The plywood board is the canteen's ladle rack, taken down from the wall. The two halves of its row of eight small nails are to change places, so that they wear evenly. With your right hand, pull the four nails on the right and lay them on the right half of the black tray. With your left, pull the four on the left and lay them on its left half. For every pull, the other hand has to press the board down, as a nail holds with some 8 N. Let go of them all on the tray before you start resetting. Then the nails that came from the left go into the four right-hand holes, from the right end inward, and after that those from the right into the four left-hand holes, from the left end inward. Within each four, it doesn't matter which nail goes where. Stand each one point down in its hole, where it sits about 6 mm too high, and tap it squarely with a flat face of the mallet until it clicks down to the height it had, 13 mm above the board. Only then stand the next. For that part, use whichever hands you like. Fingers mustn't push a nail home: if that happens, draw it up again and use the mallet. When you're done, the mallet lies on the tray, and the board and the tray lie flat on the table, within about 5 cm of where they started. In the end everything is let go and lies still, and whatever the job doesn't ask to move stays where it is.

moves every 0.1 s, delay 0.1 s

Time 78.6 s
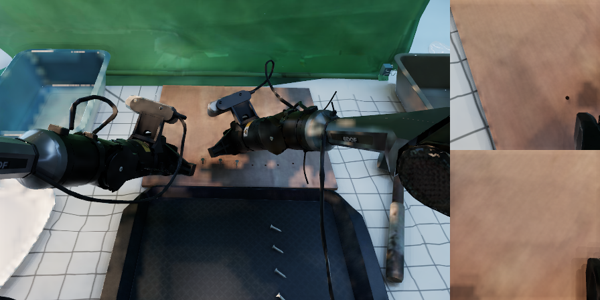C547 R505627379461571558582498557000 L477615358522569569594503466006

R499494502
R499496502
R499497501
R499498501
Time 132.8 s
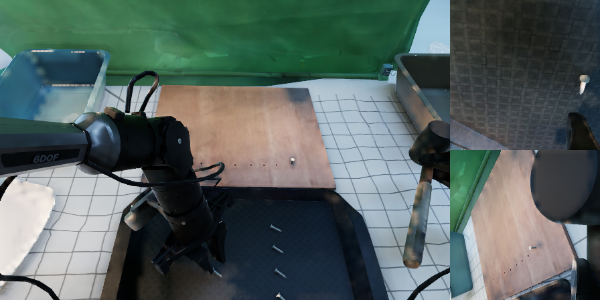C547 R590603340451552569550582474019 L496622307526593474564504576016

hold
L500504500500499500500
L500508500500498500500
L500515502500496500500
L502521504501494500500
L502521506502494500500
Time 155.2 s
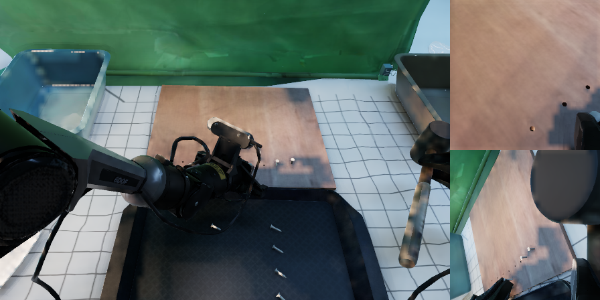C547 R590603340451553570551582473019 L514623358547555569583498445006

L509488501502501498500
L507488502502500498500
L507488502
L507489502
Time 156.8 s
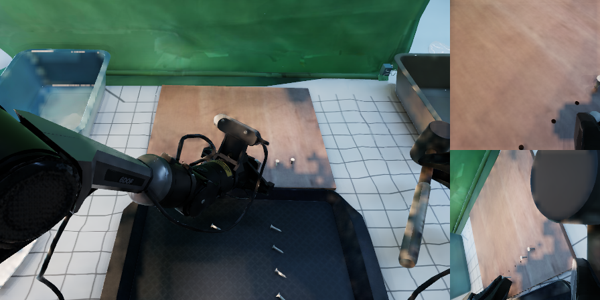C547 R590603340451553570551582473019 L517621359548553570583499444006

L513511512499501500500
L512517510
L509521507
L505520503
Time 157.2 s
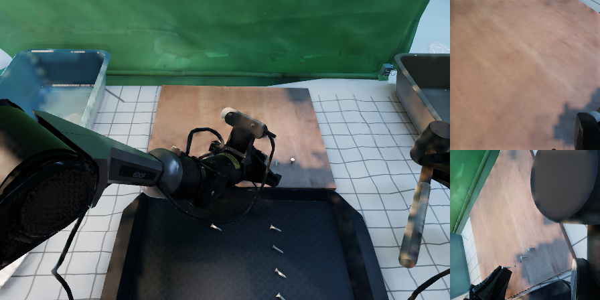C547 R590603340451553570551582473019 L521621364549551570583498444006

L503519501
L502515500
L502511499
L501508499
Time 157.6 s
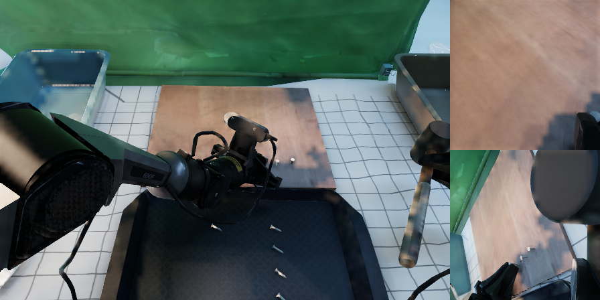C547 R590603340451553570551582473019 L522624364548553570583498444006

L501507499
L501508499
L501507499
L501506499
L500505499
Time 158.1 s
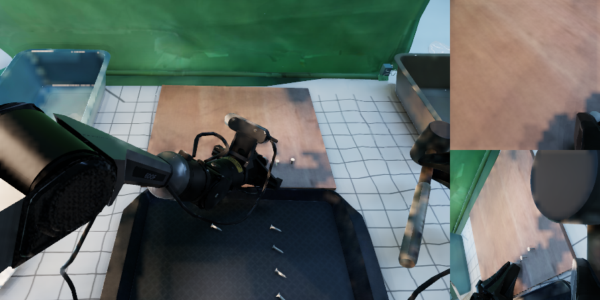C547 R590603340451553570551582473019 L522625364549553570583498444006

L500504499
L499504499
L499504499
L499503499
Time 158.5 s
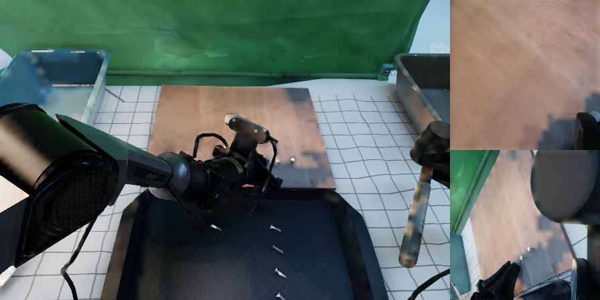C547 R590603340451553570551582473019 L522625365549552570582498443006

L499503499
L499503499
L499503499
L499503499
L499503499
L499502499
L499502499
L499502499
L499502499
L499502499
L499502499
L499502499
L499502499
L499502499500500500514
L499502499500500500510
hold
L502491503
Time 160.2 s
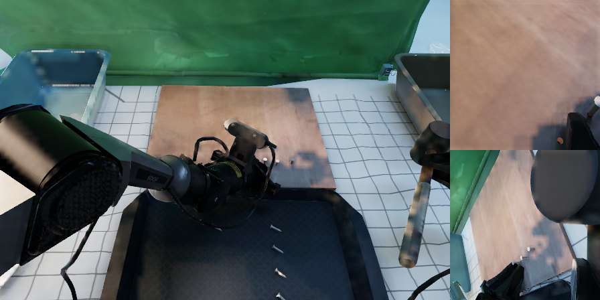C547 R590603340451553570551582473019 L521628363548555568582498443017

L503490503502500498500
L503491503
L501488501
L500484499
L494475493
L489470487
L488472485
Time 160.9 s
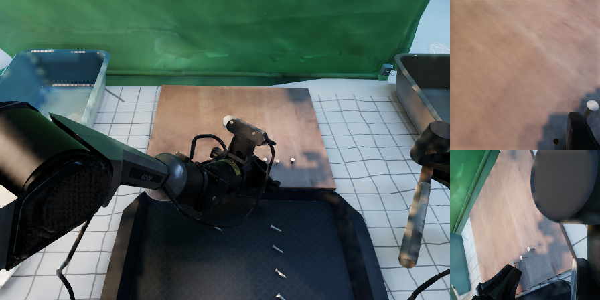C547 R590603340451553570551582473019 L521624362549554569582498443016

L489476487
L493486492
L497492496
L499496498
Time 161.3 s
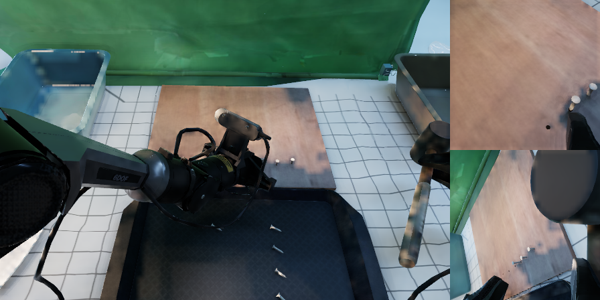C547 R590603340451553570551582473019 L518618359549553569582498443016

L499497499
L499497499
L500496499
L500497500
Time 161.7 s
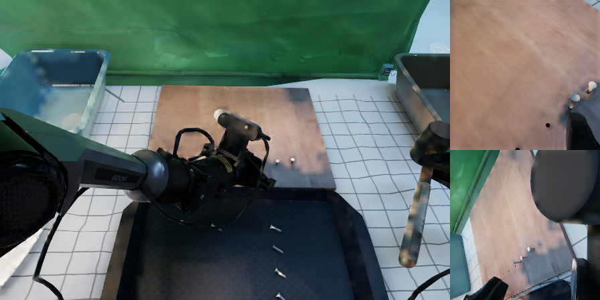C547 R590603340451553570551582473019 L517618358549553569582498443016

L500498500
hold
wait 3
R491499501500496500490 L499498498497498499500
R481499502499492501490 L497497496494496498500
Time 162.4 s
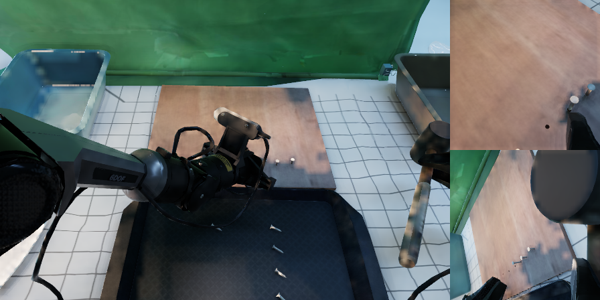C547 R590603340451553570551582473019 L517617358549553569582498443016

R457498506499483502490 L492497489484490495500
R436497509498474502490 L488499483474484492500
R420496510498468502490 L483503477464476490500
R413497509498465502490 L480506474459471489500
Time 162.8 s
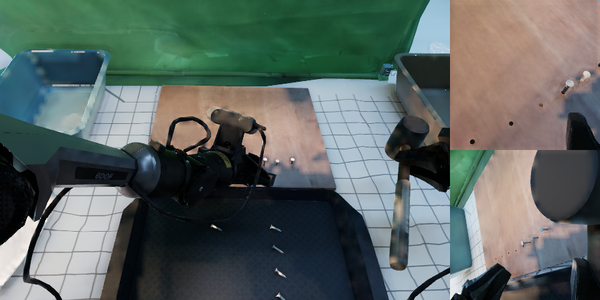C547 R577603343440553560555582482019 L514616354544563564588484454016

R411497509498464502490 L480507472456467488500
R411498509499465501490 L480506472455464488500
R415498508500467501490 L480506472455463490500
R419498507501470500490 L480505473454462491500
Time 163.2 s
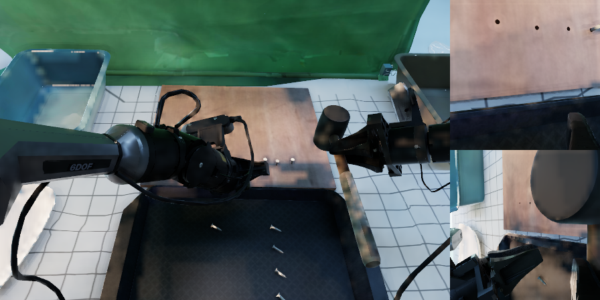C547 R550602347421553532557582504019 L508619344533584542593463501016

R438499505501477500490 L480505472454461494500
R454499503501484500490 L480505471453460495500
R475500500500491500490 L481506471453461498500
R489500501499496500490 L482509471452463500500
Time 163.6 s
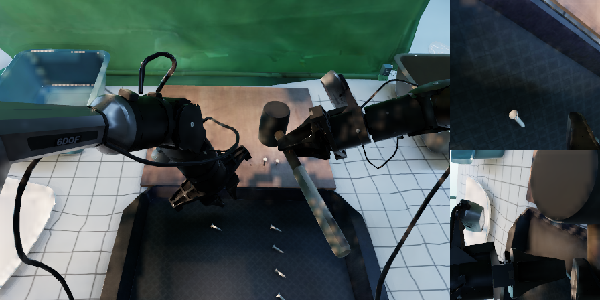C547 R530602350416552512554582520019 L501619335528595510577471557016

R495549501 L487508476461472501500
R496598502 L491507481470480502500
R498539500 L496505489483489501500
R500456498 L499504495491494500500
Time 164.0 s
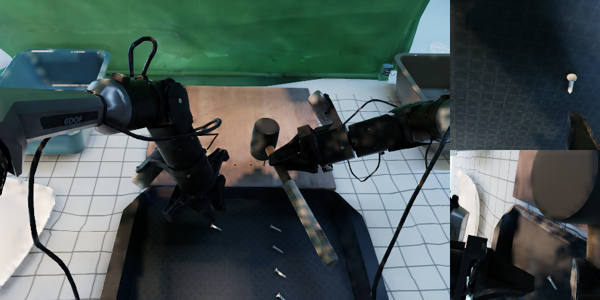C547 R529615350414551510552583521019 L496621328529594482555499584016

R509434497498504498490 L501503499496497500500
R517453496499506500490 L501503500497499500500
R539484492498513501490 L501503500
R560503490496521500490 L501504500
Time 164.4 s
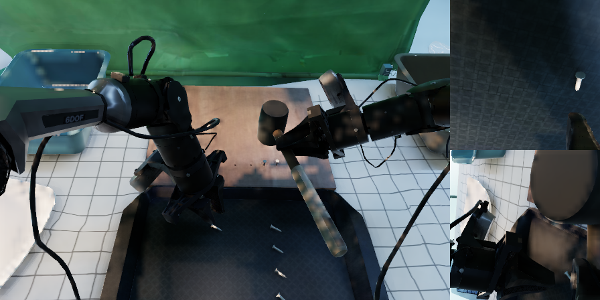C547 R532601350416552514554582518019 L496621327529594480552502585016

R576505490497528500490 L501503500
R583502493499531500490
R585501494501534500490
R586501493502534499490
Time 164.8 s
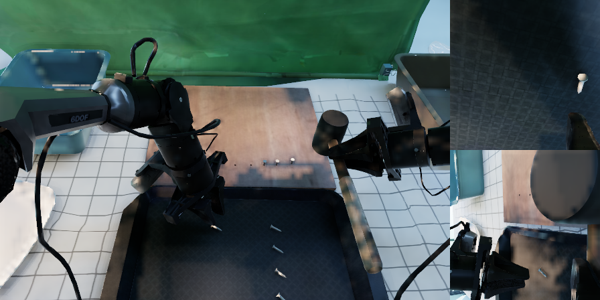C547 R556603345423553536556583497019 L496622327529593478552504585016

R582502492502533498490
R579502492503532498490
R561501494502525498490
R544501496502518498490
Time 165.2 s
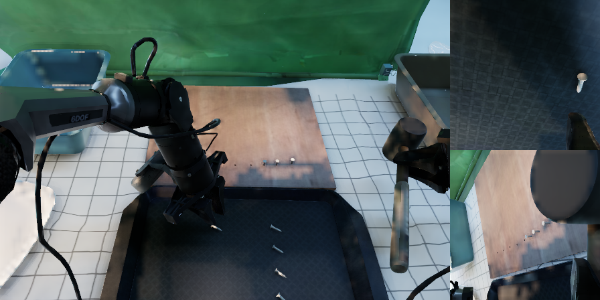C547 R580603341440553560553582480019 L496622327529593478552504585016

R523500498501509499490
R509500499501503500490
R502500500
hold
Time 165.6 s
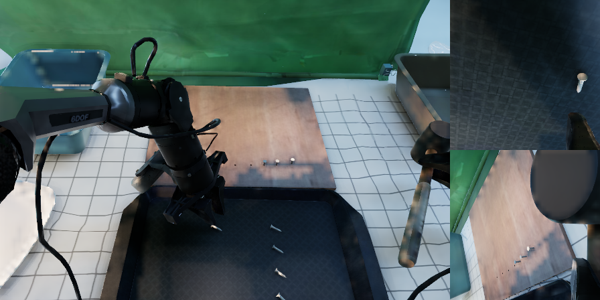C547 R590603340451553569551582473019 L496622327529593478552504585016

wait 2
L499504500500499500500
L499507501500498499500
L498515501500496499500
L498523502500494500500
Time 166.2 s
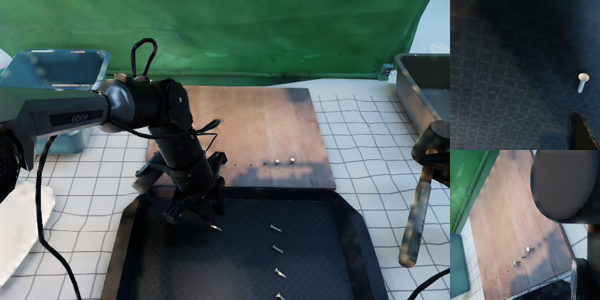C547 R590603340451553570551582474019 L496622327530593477551505586016

L498524503501495500500
L498522504502496500500
L498515503502498500500
L499511502
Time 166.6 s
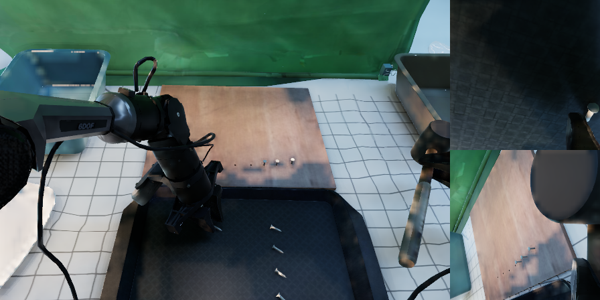C547 R590603340451552570551582474019 L496629328531593478547505588016

L499507501
L499505501
L499504501
L499503501
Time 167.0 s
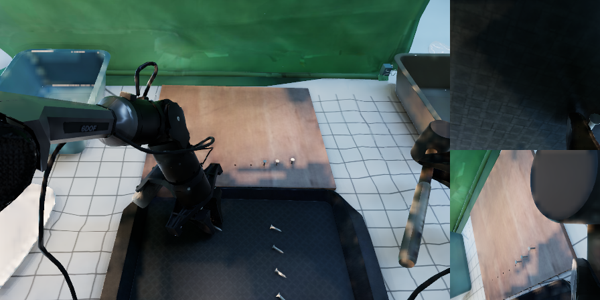C547 R590603340451552570551582474019 L496630328531593479546505588016

L499502501
L499502501
L499502501
hold
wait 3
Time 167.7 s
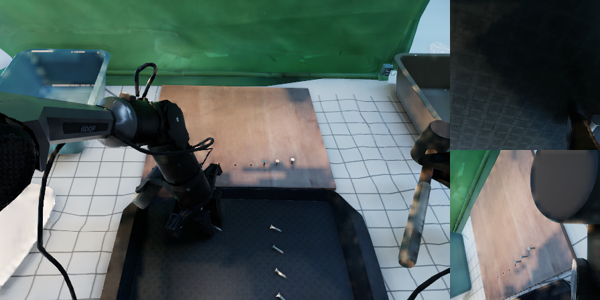C547 R590603340451552570551582474019 L496630328531593479546505589016

L500501501500500500495
L500501500500500500495
L500501501500500500494
L500501501500500500495
L500501501500500501495
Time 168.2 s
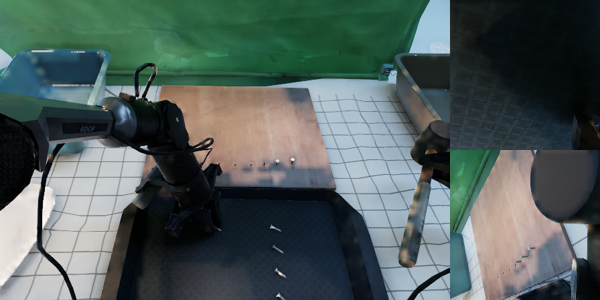C547 R590603340451552570551582474019 L496630328531593479546504589008

L500501500500500501495
L500501500500500500495
L500501500500500500495
L500497500500500500506
L500492500
L501483503505504500500
L501475506511508500500
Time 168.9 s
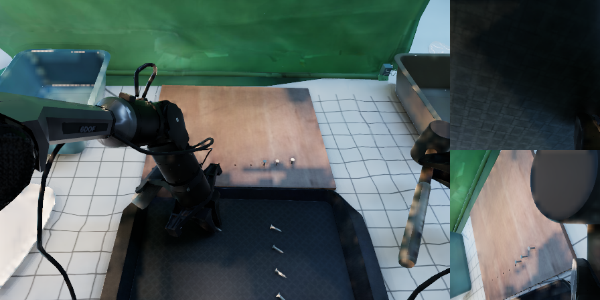C547 R590603340451552570551582474019 L496630328531593479546504589006

L505471514525518500500
L508469520537528499500
L510472525545536501500
L510475527549540503500
